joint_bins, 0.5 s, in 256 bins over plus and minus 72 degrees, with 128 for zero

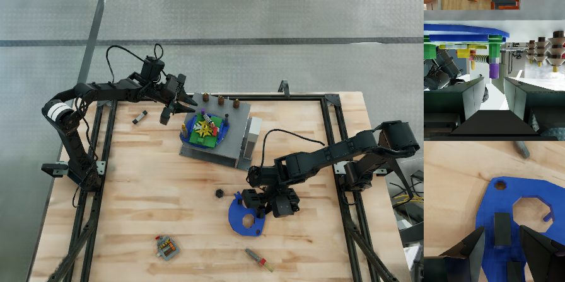R joints 7 94 49 -25 -23 -91, -106 -139 56, -43 28 -86, -13 92 36, 32. L joints 54 105 58 6 65 37, 233 92 161, -28 -92 -26, 96 -29 -1, 22. Camera -310 19 1023, 43 1 -90, 0 -100 -1

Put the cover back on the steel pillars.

129 131 127 132 128 129 101 128 128 128 128 128 128 72
